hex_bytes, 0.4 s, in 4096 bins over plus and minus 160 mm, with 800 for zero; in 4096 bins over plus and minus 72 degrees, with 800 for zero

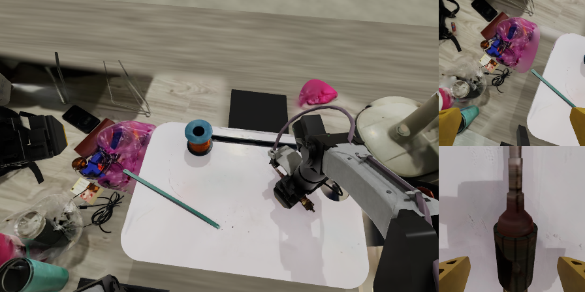R 199 666 197, 0 100 0, 80 0 60, 72. L -321 385 190, -9 89 45, 98 -1 21, 94. Camera 696, 0 90 43, 100 0 0

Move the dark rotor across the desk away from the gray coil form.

8037F18568008008003CF800800800800800800000
